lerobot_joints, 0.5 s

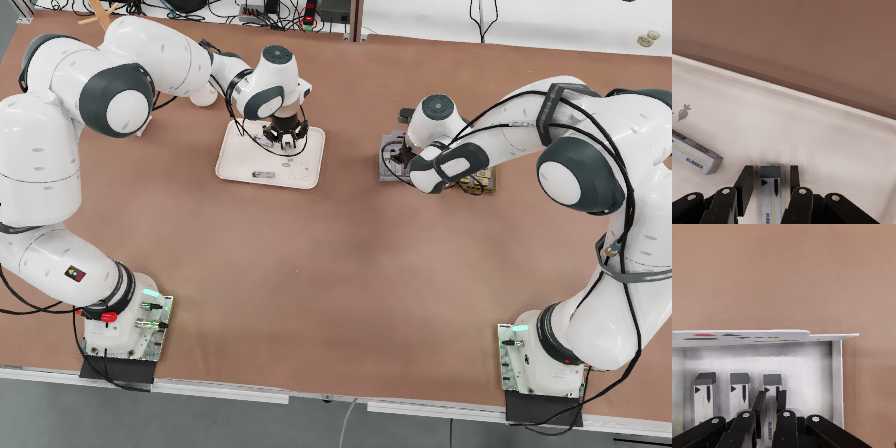R joints 45 27 -9 -128 -10 164 46, 477 -187 20, 20 -2 -98, 4 -100 3, 14. L joints -24 36 -11 -110 12 144 -56, 515 183 18, -1 0 -100, 26 -97 0, 34. Camera -210 -8 1085, 41 2 -91, 9 -100 2
{"right_j1.pos": 45.1, "right_j2.pos": 26.8, "right_j3.pos": -9.1, "right_j4.pos": -128.0, "right_j5.pos": -10.0, "right_j6.pos": 163.9, "right_j7.pos": 45.9, "right_grip.pos": 16, "left_j1.pos": -23.7, "left_j2.pos": 35.7, "left_j3.pos": -10.6, "left_j4.pos": -110.2, "left_j5.pos": 12.2, "left_j6.pos": 143.8, "left_j7.pos": -56.5, "left_grip.pos": 39}

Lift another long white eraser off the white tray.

{"right_j1.pos": 45.2, "right_j2.pos": 26.6, "right_j3.pos": -9.2, "right_j4.pos": -128.3, "right_j5.pos": -10.1, "right_j6.pos": 164.0, "right_j7.pos": 46.0, "right_grip.pos": 33, "left_j1.pos": -23.6, "left_j2.pos": 35.2, "left_j3.pos": -10.7, "left_j4.pos": -110.8, "left_j5.pos": 12.3, "left_j6.pos": 144.2, "left_j7.pos": -56.7, "left_grip.pos": 0}
